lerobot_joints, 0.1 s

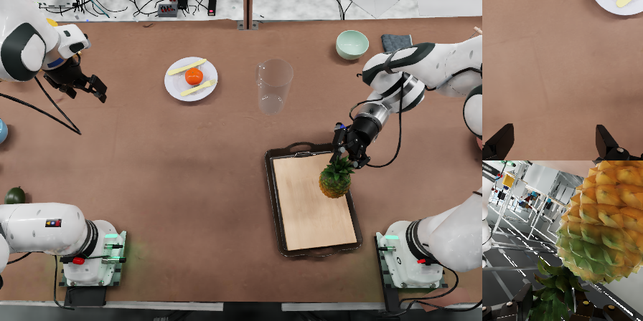R joints 29 18 -18 -138 54 66 -12, 188 -256 253, -80 59 6, -55 -69 -48, 48. L joints 2 -31 -10 -144 -5 113 5, 379 471 317, 0 0 -100, -16 -99 0, 89. Camera -89 14 1026, 36 2 -93, 0 -100 -2
{"right_j1.pos": 29.4, "right_j2.pos": 17.9, "right_j3.pos": -18.3, "right_j4.pos": -138.0, "right_j5.pos": 54.2, "right_j6.pos": 66.2, "right_j7.pos": -12.2, "right_grip.pos": 54, "left_j1.pos": 1.8, "left_j2.pos": -31.0, "left_j3.pos": -9.7, "left_j4.pos": -144.0, "left_j5.pos": -4.9, "left_j6.pos": 113.5, "left_j7.pos": 4.6, "left_grip.pos": 99}

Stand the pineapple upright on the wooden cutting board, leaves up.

{"right_j1.pos": 28.4, "right_j2.pos": 24.0, "right_j3.pos": -16.1, "right_j4.pos": -138.2, "right_j5.pos": 56.5, "right_j6.pos": 64.9, "right_j7.pos": -22.5, "right_grip.pos": 11, "left_j1.pos": 1.8, "left_j2.pos": -31.0, "left_j3.pos": -9.7, "left_j4.pos": -144.0, "left_j5.pos": -4.9, "left_j6.pos": 113.5, "left_j7.pos": 4.6, "left_grip.pos": 99}
